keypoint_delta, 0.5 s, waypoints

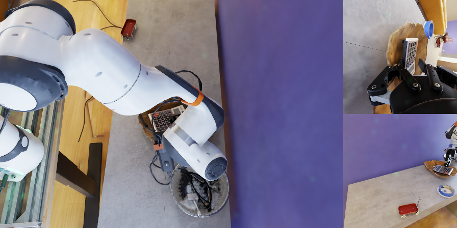R -4 877 398, -34 67 66, -17 -73 66, 51. Camera 937, 0 89 45, 100 0 0

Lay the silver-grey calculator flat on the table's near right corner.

R506482514489467535499486501
